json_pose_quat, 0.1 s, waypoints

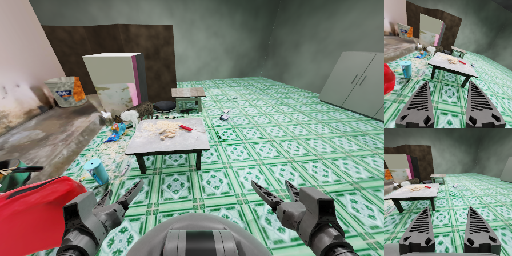R 343 -271 239, 93 0 -37, 0 -100 0, 119. L 339 279 222, 92 2 -39, 14 -95 28, 119. Base. Camera 37 26 689, 84 0 -54, 0 -100 0
{"right": {"position": [0.343, -0.271, 0.239], "rotation": [0.001, 0.827, 0.001, 0.563], "gripper": 0.119}, "left": {"position": [0.339, 0.279, 0.222], "rotation": [0.080, 0.821, 0.139, 0.548], "gripper": 0.119}, "base": [0.000, 0.000, 0.000]}

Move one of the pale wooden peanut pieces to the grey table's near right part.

{"base": [0.005, 0.001, -0.004]}
